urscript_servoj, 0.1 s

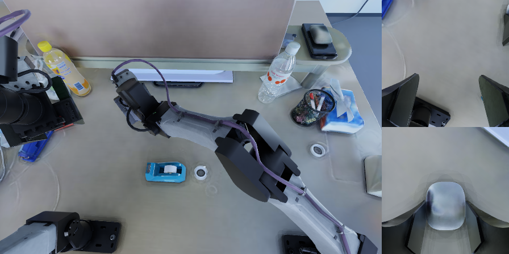R joints 56 152 121 0 12 6, 404 242 20, 63 59 -50, 69 -73 1, 53. L joints 1 64 63 -61 -15 -25, 232 344 185, 44 26 -86, 50 -87 -1, 87. Camera 55 5 554, 46 6 -89, 6 -100 -3
servoj([0.9803, 2.6549, 2.1132, 0.0066, 0.2008, 0.1079]) # right
rq_move(99) # right
servoj([0.0207, 1.1169, 1.0962, -1.0721, -0.2547, -0.4350]) # left
rq_move(0) # left

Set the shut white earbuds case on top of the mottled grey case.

servoj([0.9814, 2.6152, 2.1447, -0.0630, 0.2076, 0.1120]) # right
rq_move(133) # right
